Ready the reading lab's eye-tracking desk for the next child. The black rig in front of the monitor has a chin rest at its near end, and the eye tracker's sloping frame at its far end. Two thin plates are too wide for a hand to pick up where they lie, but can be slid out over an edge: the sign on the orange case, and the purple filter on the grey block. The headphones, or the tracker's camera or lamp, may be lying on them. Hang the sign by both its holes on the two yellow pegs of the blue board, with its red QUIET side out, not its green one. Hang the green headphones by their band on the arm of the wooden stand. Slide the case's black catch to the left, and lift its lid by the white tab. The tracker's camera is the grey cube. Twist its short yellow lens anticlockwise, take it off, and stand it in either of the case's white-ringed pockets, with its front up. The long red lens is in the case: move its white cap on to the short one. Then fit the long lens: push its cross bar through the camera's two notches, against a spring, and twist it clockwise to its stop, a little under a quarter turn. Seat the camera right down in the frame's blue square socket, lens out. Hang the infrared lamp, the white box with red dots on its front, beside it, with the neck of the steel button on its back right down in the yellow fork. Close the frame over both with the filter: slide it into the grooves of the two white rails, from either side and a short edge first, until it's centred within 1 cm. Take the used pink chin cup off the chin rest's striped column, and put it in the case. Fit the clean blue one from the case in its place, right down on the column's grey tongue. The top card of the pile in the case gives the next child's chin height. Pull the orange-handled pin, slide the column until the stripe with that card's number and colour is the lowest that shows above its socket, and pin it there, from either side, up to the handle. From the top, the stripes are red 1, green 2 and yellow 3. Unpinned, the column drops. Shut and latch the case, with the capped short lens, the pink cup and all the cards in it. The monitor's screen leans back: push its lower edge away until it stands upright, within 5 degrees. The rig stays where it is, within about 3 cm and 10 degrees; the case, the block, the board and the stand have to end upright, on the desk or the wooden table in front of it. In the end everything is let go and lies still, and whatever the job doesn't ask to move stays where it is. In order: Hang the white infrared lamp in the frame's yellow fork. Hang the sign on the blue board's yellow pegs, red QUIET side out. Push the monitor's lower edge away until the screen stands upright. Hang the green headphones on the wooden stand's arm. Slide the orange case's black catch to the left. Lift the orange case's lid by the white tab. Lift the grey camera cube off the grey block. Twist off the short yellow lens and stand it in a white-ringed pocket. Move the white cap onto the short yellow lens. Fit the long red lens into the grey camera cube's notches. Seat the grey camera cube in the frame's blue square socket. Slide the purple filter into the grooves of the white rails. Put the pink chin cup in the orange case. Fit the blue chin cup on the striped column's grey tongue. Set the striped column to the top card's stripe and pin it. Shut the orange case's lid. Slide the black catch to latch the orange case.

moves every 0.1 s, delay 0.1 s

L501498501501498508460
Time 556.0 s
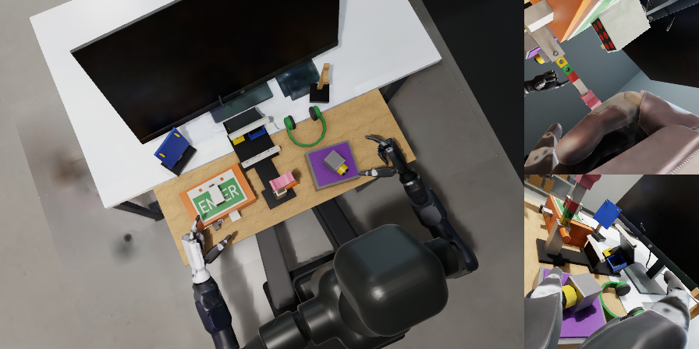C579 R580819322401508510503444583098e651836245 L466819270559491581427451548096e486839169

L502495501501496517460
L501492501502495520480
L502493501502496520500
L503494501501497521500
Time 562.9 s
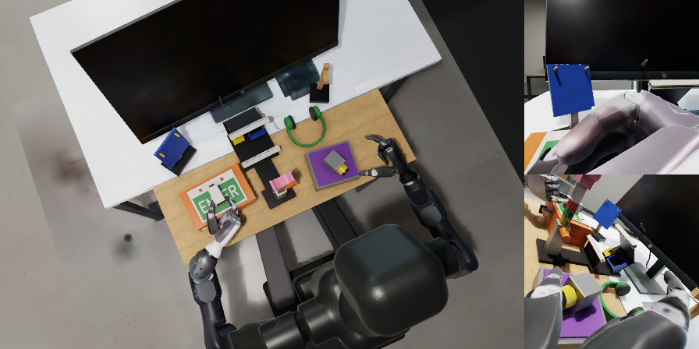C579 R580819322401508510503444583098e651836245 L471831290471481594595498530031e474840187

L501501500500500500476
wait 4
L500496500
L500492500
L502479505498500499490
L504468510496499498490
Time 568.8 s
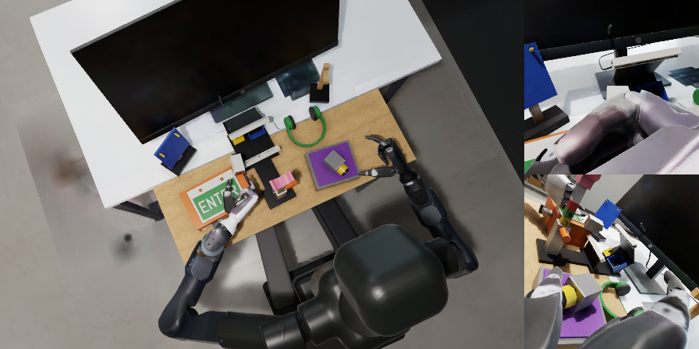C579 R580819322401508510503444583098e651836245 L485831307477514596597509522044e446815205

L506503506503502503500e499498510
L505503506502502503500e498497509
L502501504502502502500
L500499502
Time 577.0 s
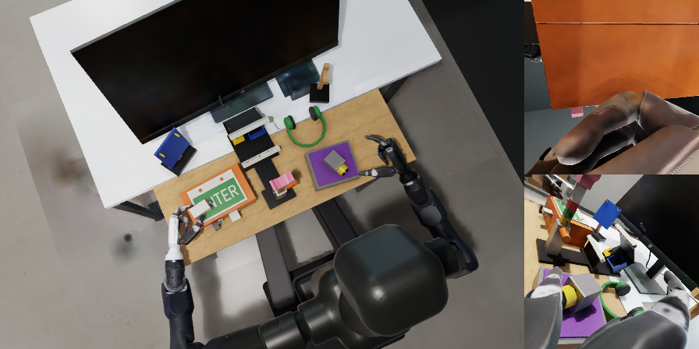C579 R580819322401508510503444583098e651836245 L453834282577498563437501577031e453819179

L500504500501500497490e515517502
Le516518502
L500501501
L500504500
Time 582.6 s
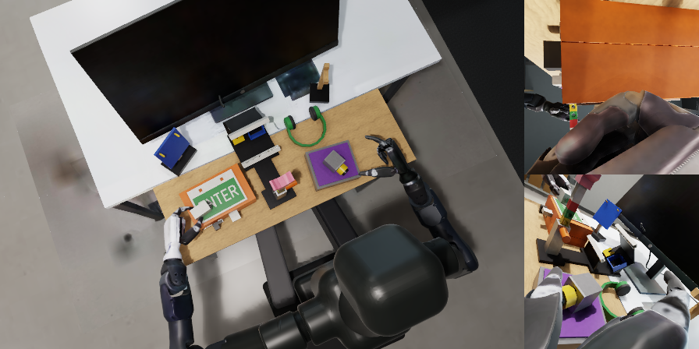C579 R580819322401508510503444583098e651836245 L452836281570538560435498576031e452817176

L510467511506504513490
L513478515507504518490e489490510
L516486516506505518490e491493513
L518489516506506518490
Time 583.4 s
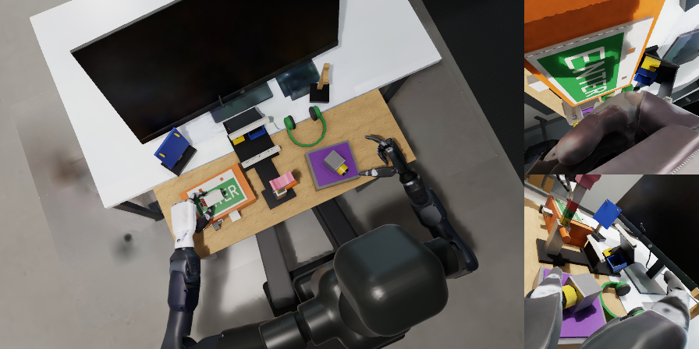C579 R580819322401508510503444583098e651836245 L461825290554560559455462581031e447812183

L517486517507506518490
L517486517507505518490
L518486517507505518490
L519486516507506518490
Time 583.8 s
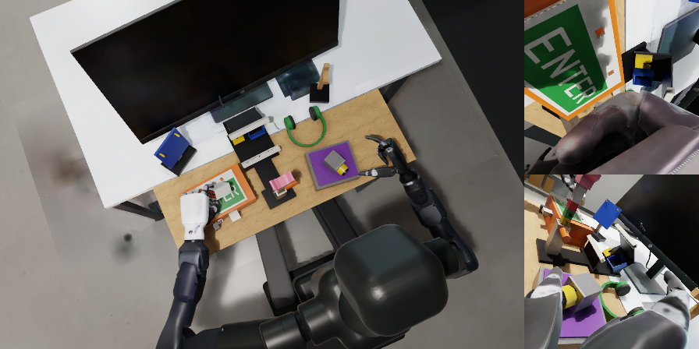C579 R580819322401508510503444583098e651836245 L467821296541569560474446580031e445813190

L518486516507506518490e504511521
L517487516507506518490e507514522
L518487517507506516490
L518488517507506517490
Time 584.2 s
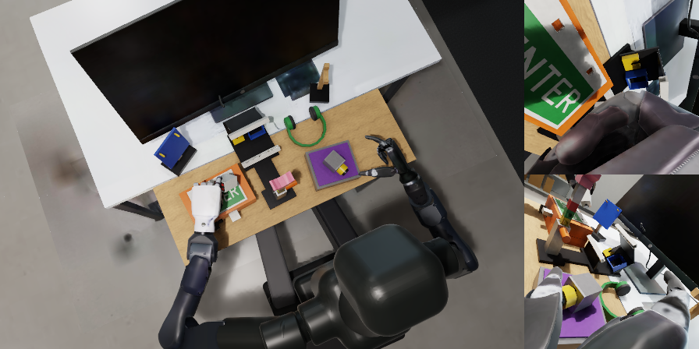C579 R580819322401508510503444583098e651836245 L472818302525573563496436576031e446815198

L517490516506507518490
L517492516506507518490e506509521
L513495517506507518490e508510520
L512497517506507517490
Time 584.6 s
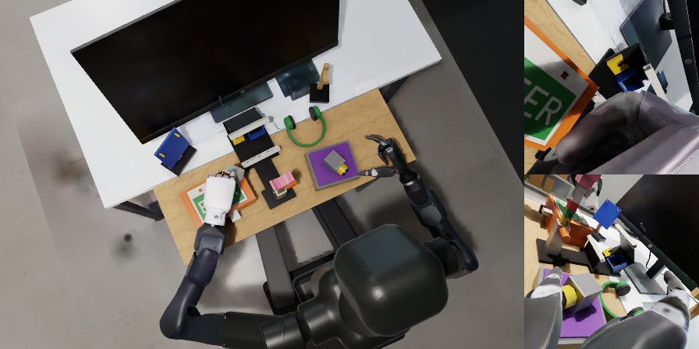C579 R580819322401508510503444583098e651836245 L479816308511573567521432571031e446816205

L509500517505506517490
L509500517505507518490
L508502517505508518490
L507504517504508518490
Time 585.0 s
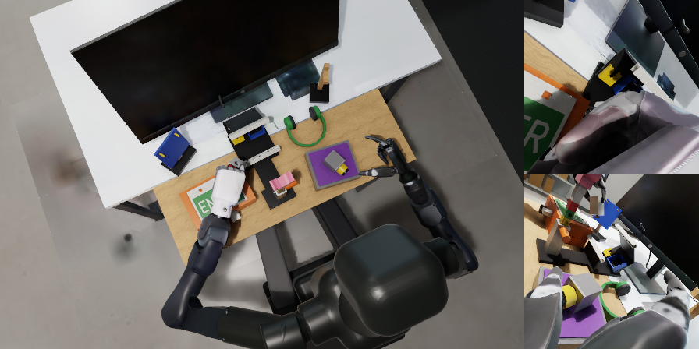C579 R580819322401508510503444583098e651836245 L482818314498570571544437564031e447816212

L505505517504507518490
L505504517504507518490
L505504517504508518490
L505504517504508518490
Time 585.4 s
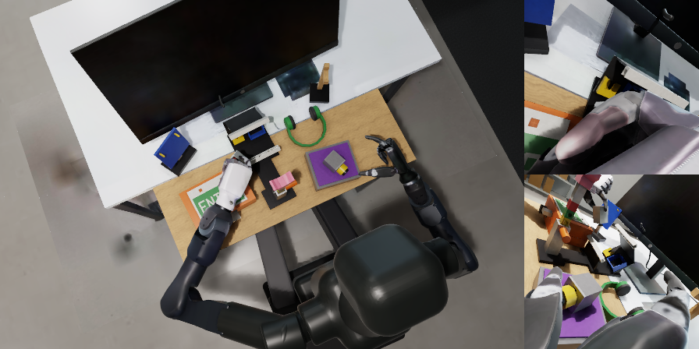C579 R580819322401508510503444583098e651836245 L483822320487565575566449556031e447814218

L505505517504507518490
L505505517504507518490
L506505517504508518490
L506504517504508518490e498484521
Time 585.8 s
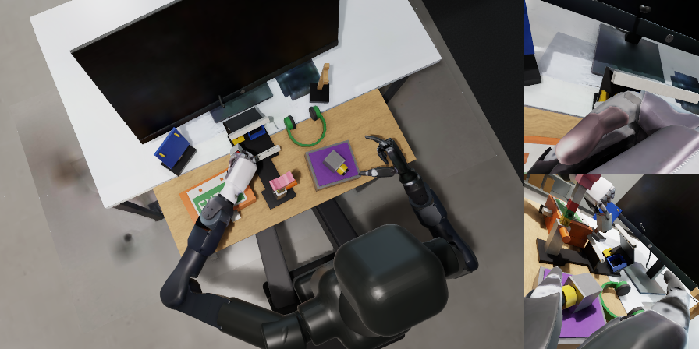C579 R580819322401508510503444583098e651836245 L485825326478557580582467546031e447811225

L506504517504508518490e498483522
L504503518504508519490
L503502518504507518490
L505502517504506516490
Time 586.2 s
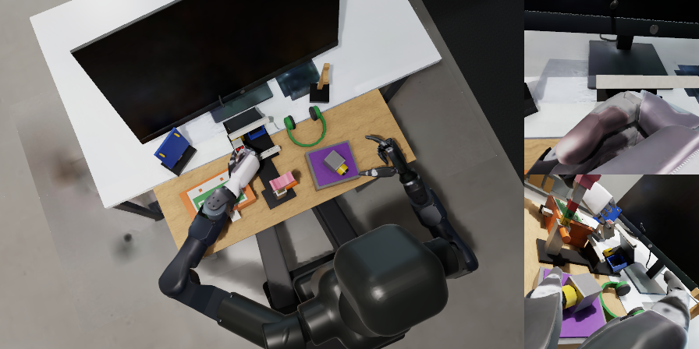C579 R580819322401508510503444583098e651836245 L486829331473547584593490535031e446806232

L505500512503505510490
L504500509502503506490
L501500509502502504490e500491510
L501501508501502503490e501491510
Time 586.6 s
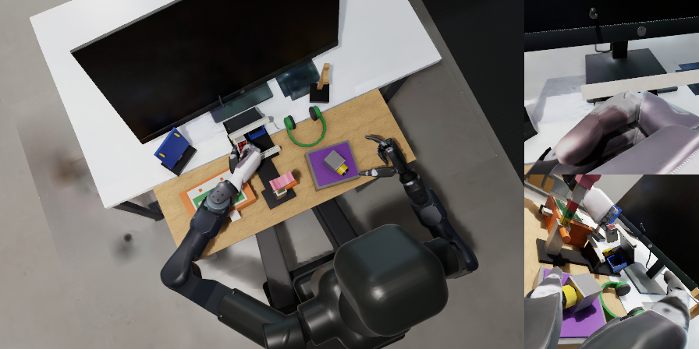C579 R580819322401508510503444583098e651836245 L487831335471540587595502530031e448804237

L500499508501502503490
L500498509502502503490
L500498509502502503490
L501498507
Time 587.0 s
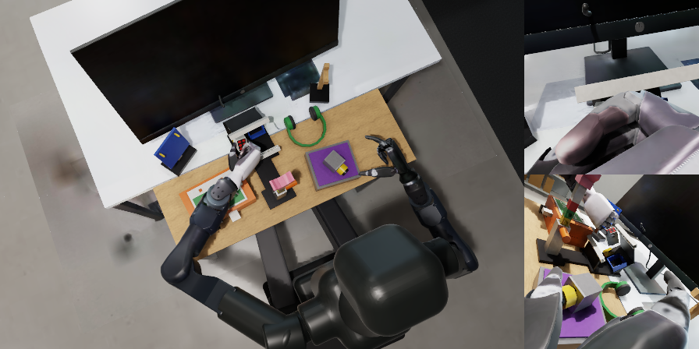C579 R580819322401508510503444583098e651836245 L486833338471539588596507528031e448803239

L502496504
L502495502
L502496502
L502495502
L502495502
L501497501
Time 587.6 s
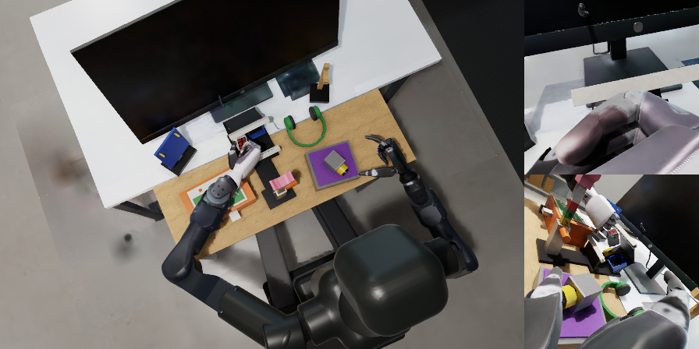C579 R580819322401508510503444583098e651836245 L487833339472538588596508527031e449802241

L500498501
hold
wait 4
L497505505
L495510508
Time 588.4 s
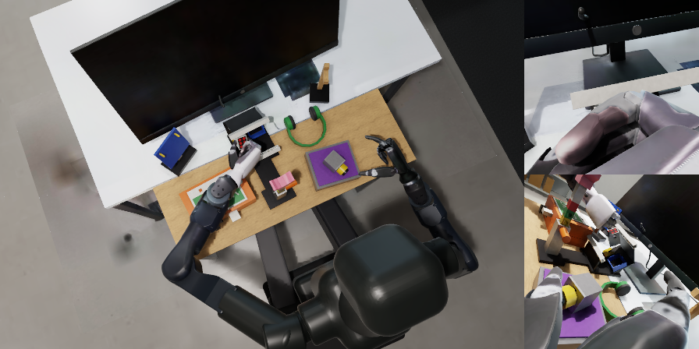C579 R580819322401508510503444583098e651836245 L487833339472538588596507527031e449802241

L495511508
L496509507
L496508506
L497507506
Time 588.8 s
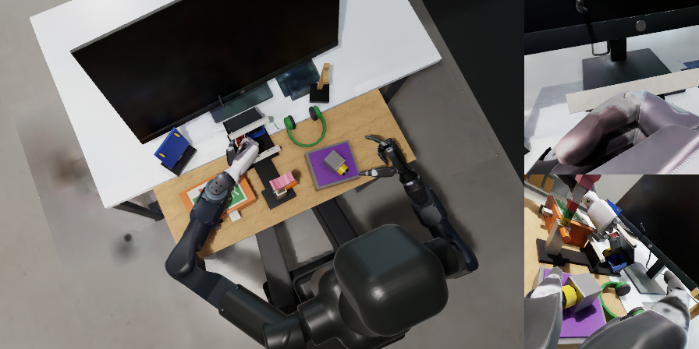C579 R580819322401508510503444583098e651836245 L485836342472537588596507527031e451804243

L498505504
L498505504
L498505505
L497506505
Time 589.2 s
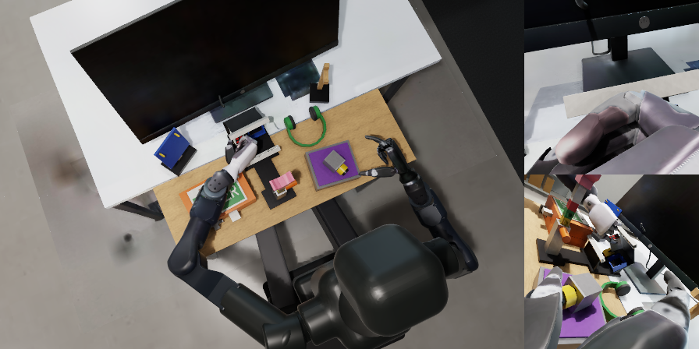C579 R580819322401508510503444583098e651836245 L484838344472537588596507527031e452804244

L498504504
L499503502
L499503500
L499503500
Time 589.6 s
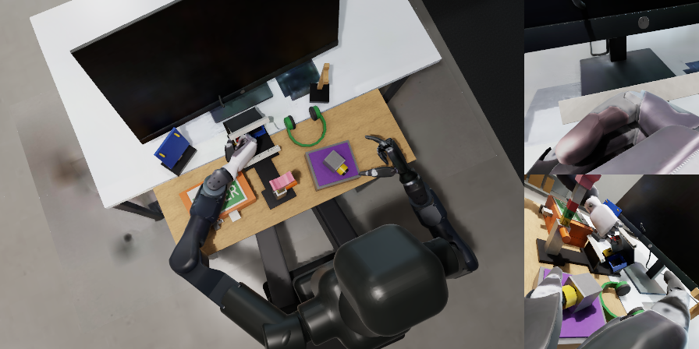C579 R580819322401508510503444583098e651836245 L484838346473537589596507526031e453805245

L498504500
L498503500
L498503500
L498502500
L499502500
L498502500
L498502500
L499502500
L499502500
L499502500
L498502500
L498502499
L500505496
L501507494
L503508491
L504511489
L505511490
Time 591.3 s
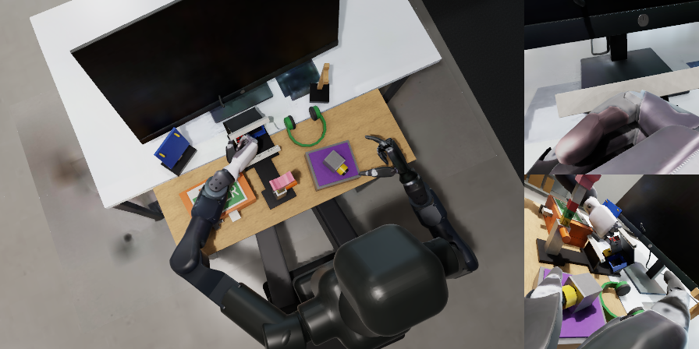C579 R580819322401508510503444583098e651836245 L485839345472537589596507527031e453806245

L505508492
L504506493
L505507492
L505509491
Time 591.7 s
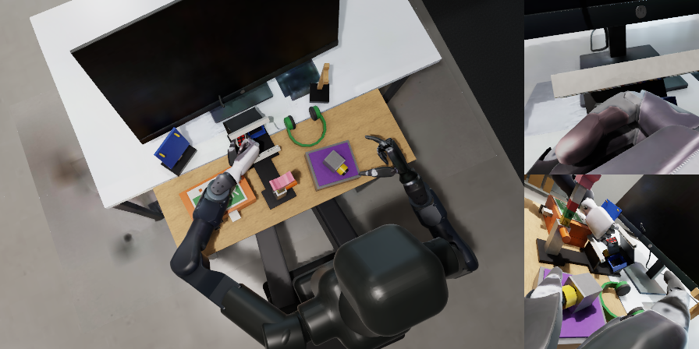C579 R580819322401508510503444583098e651836245 L485841343472536589596507528031e453807243

L506509491
L505507492
L503505494
L502503497
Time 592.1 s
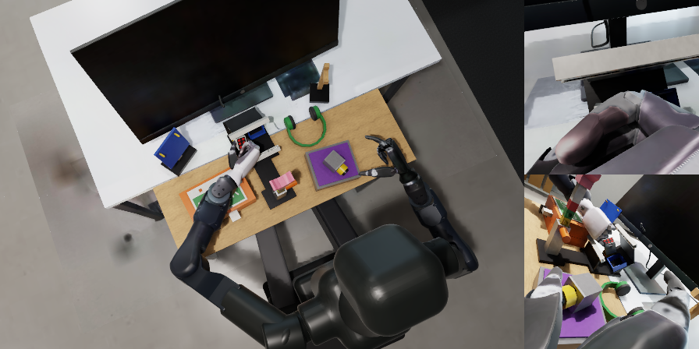C579 R580819322401508510503444583098e651836245 L486843341471537589596507528031e453808242

L503502497
L503502497
L503502497
L502501498
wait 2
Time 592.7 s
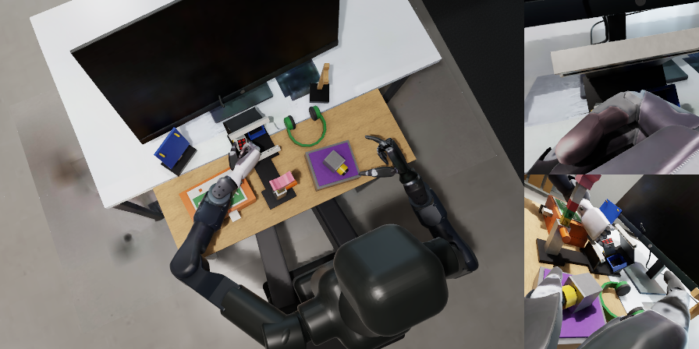C579 R580819322401508510503444583098e651836245 L486844341472537588596507528031e453808242

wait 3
L501499500500500499522
L500499501500500500522
L500499501500500500516
L498499501501500500505
L498499501
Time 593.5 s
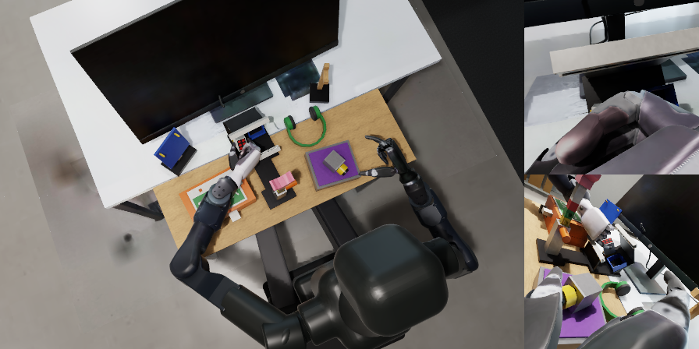C579 R580819322401508510503444583098e651836245 L487844340472537589596507527040e453808241

hold
L500497497
L501496493
L503491480500498500500
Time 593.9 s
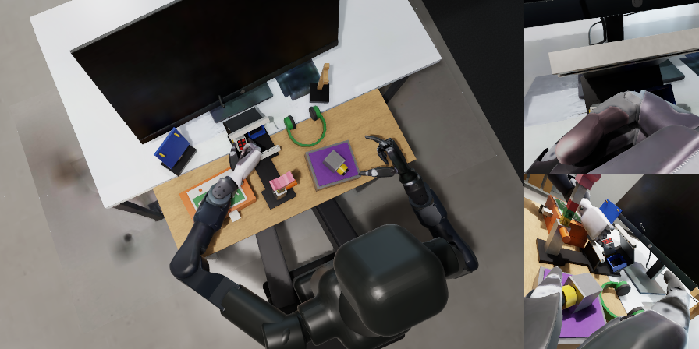C579 R580819322401508510503444583098e651836245 L487843340473537589596506527040e452808241

L502488470499497500500
L501493476
L488494480499493500500
L477492477499487499500
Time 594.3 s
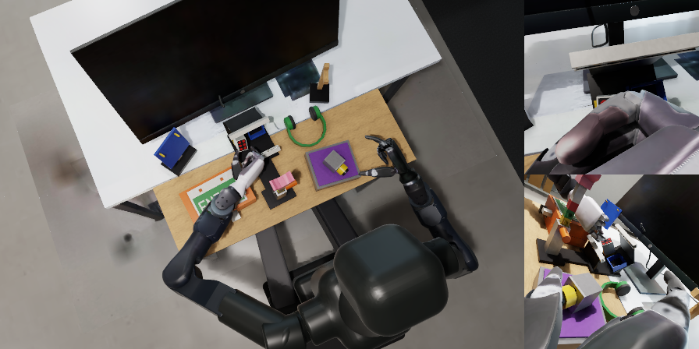C579 R580819322401508510503444583098e651836245 L488839332470536588595507530040e448807234

L480492477500489499500
L478494476499488499500
L475493474499486499500
L479493478499489499500
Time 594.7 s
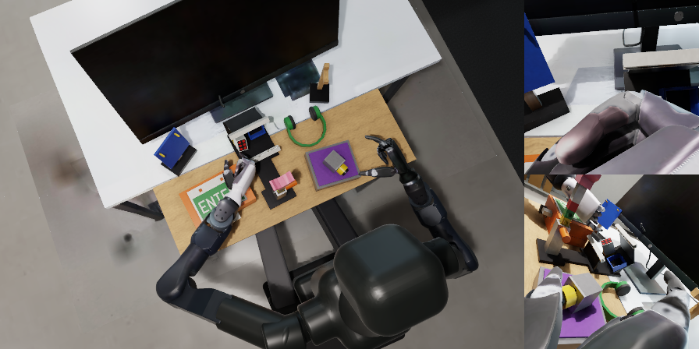C579 R580819322401508510503444583098e651836245 L480835324455537581588505547040e444806226

L479494477499488499500
L476493474499484500500
L483496480499489500500
L485498481499489499500
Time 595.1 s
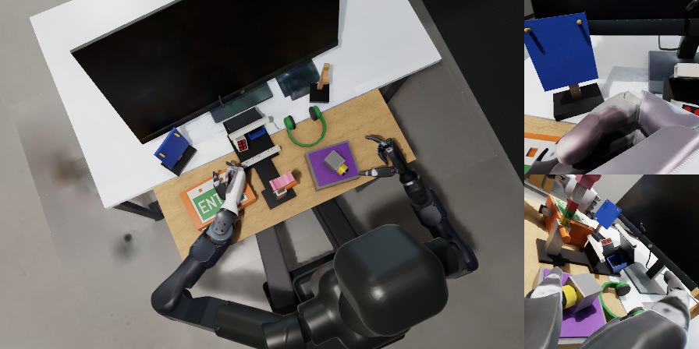C579 R580819322401508510503444583098e651836245 L471831315441537571578505562040e442805219

L481497478499484499500
L483498476499482498500
L486501478499482498500
L490504481499482498500
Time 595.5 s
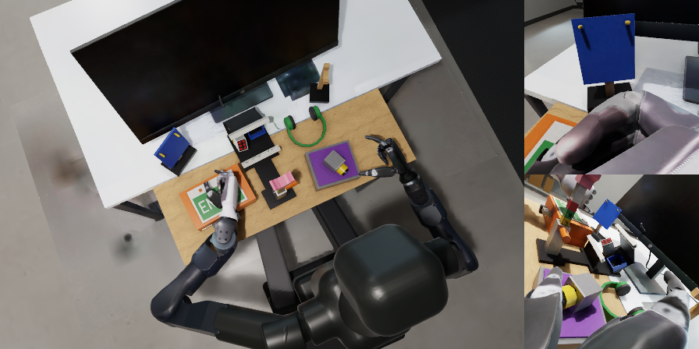C579 R580819322401508510503444583098e651836245 L463829307426538556561504579040e442807215

L493506484499483498500e507511505
L500506491499491498500e504506506
L501506494500492499500
L498503493501489499500
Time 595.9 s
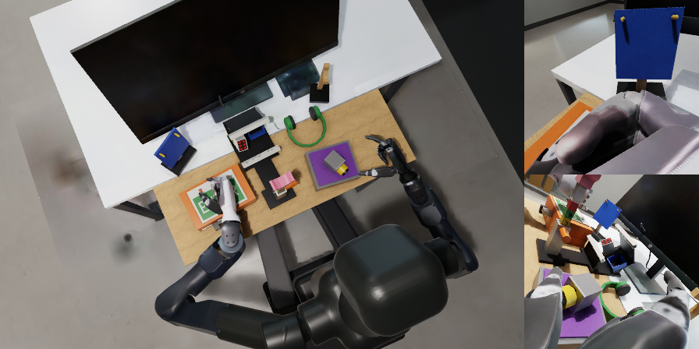C579 R580819322401508510503444583098e651836245 L459831301416539538544505590040e444810216

L500504493500490498500
L501503496500495498500
L500502497500495499500
L498503495500492500500
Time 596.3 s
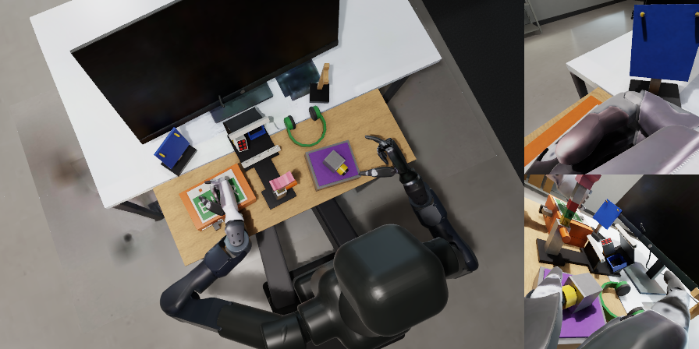C579 R580819322401508510503444583098e651836245 L458832299413540529533505594040e447814218

L499503494501491499500
L499503494501492499500e513517501
L499503496500494499500e511515499
L500504498499497499500
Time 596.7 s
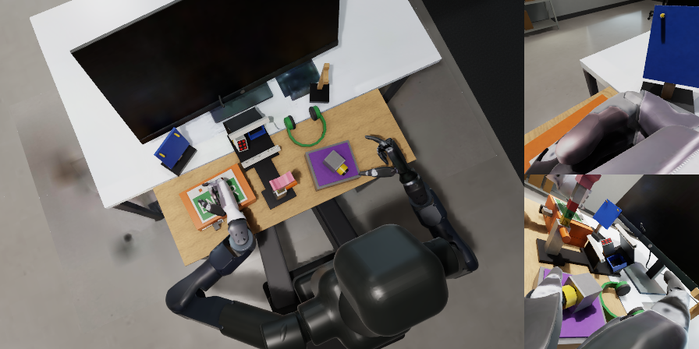C579 R580819322401508510503444583098e651836245 L457832297410540519522503597040e449818219

L501502499
hold
hold
L499509500500500500514
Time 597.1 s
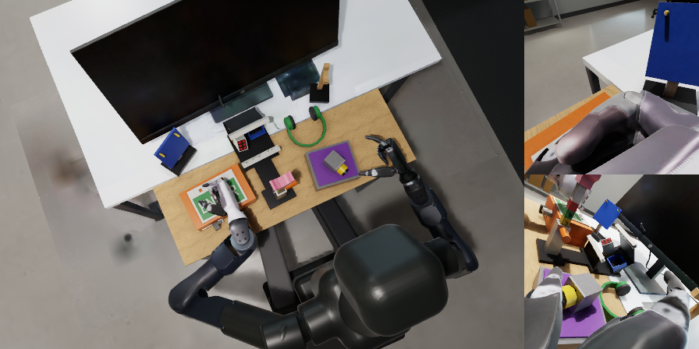C579 R580819322401508510503444583098e651836245 L457833297410541518521503598040e451820219

L499517500500500500514
L500518499499499500508
L501513498
L502508500e508510493
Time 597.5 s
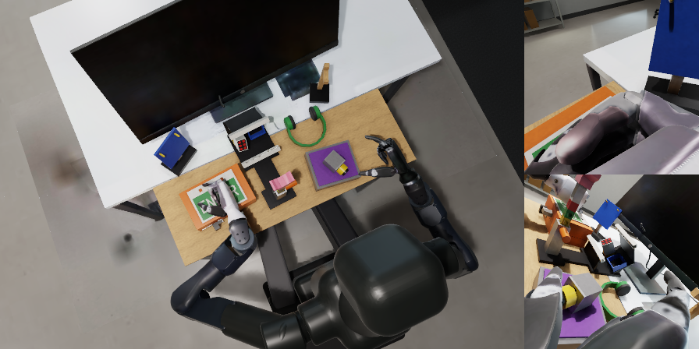C579 R580819322401508510503444583098e651836245 L457837297410540517520505598051e452822217

L501507500e508511492
L500506501500508499500
L500505502500516499500
L497504499499517500500
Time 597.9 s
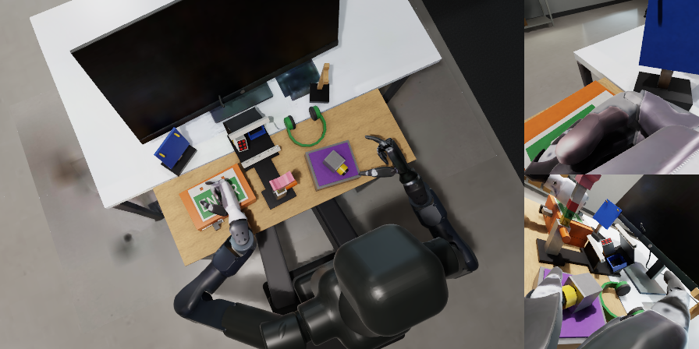C579 R580819322401508510503444583098e651836245 L459838299412541526529502596051e453823214

L495505497498517501500
L495504498498517501500
L495505498498516501500
L495505498498516501500
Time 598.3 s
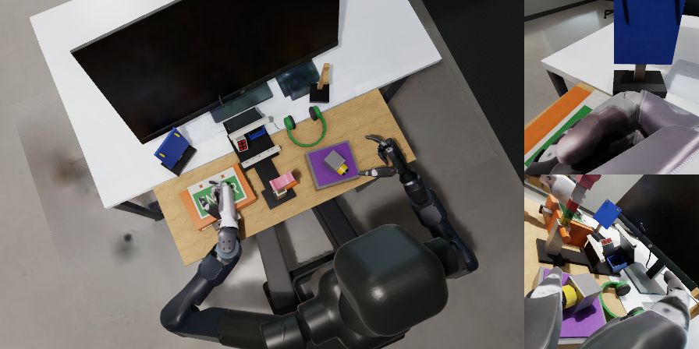C579 R580819322401508510503444583098e651836245 L459838300422540548553501585051e446815206

L496505498498517501500
L495505497498517501500
L495505497498517501500
L496505498498516501500
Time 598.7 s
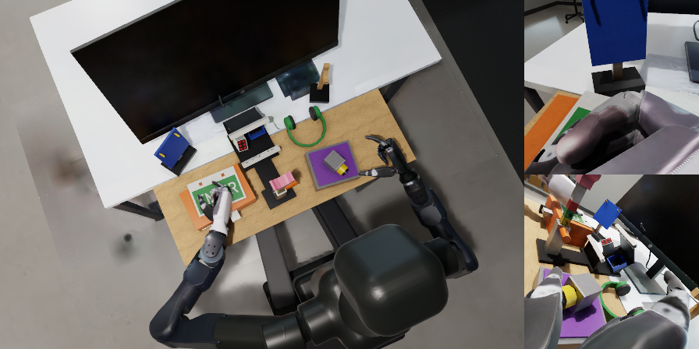C579 R580819322401508510503444583098e651836245 L460838300437539567573501568051e441807201

L496504499498516501500
L497503499498517501500
L498503498498517501500
L498503498499516501500
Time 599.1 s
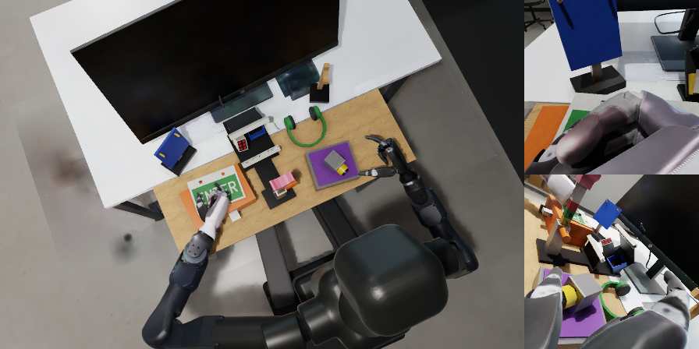C579 R580819322401508510503444583098e651836245 L460838300456539581588503547051e438801200

L498503499499516500500e499498502
L500503499499517500500e500501504
L500503499499517501500
L502503499499517501500
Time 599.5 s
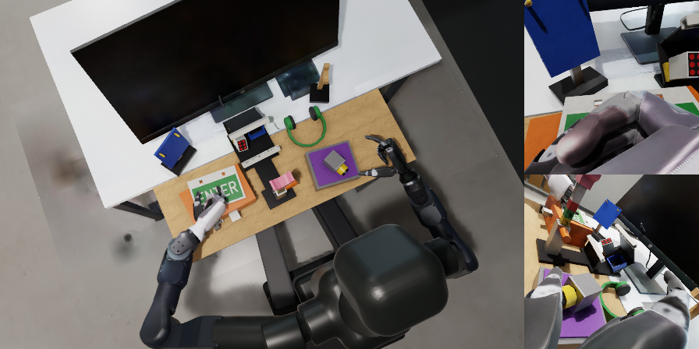C579 R580819322401508510503444583098e651836245 L461838299478540589597503523051e437799201

L503502499500518501500
L504502499500518501500
L504503499499518501500
L503503500500511501500e503506512
